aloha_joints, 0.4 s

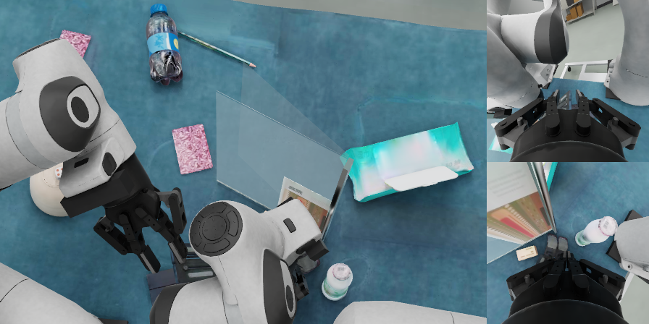R joints -5 -67 100 -170 73 116 25, 156 -92 45, 9 -34 -94, -82 -56 13, 1. L joints -22 -28 18 -171 -29 103 135, 130 98 184, -62 -50 -60, -29 86 -42, 36. Camera -113 -34 1219, 35 3 -93, 8 -100 0
[-0.392, -0.493, 0.311, -2.980, -0.510, 1.790, 2.364, 0.43, -0.090, -1.177, 1.751, -2.969, 1.280, 2.018, 0.428, 0.02]

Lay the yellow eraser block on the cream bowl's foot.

[-0.250, -0.570, 0.345, -2.977, -0.336, 1.713, 2.356, 1.00, -0.051, -1.212, 1.736, -2.978, 1.289, 2.063, 0.320, 0.61]
